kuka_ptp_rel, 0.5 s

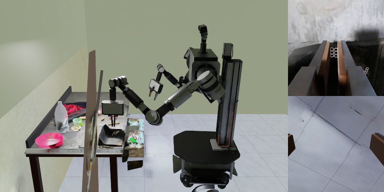R joints 114 -62 -92 -115 33 118 -26, 466 -461 -77, 28 1 -96, 64 -75 18, 74. L joints -141 -79 125 -82 -38 118 52, 691 419 45, 2 0 -100, -100 -3 -2, 7. Torso joints 378. Base. Camera 364 2107 873, 7 -94 -34, -100 -7 0

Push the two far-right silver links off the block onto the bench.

L: PTP_REL {A1 -8.44, A2 -6.18, A3 2.56, A4 24.75, A5 2.51, A6 -12.42, A7 8.19}
L: GRIP(4.3)
SET_base({forward 0.2, left -0.1, turn_left -0.05})
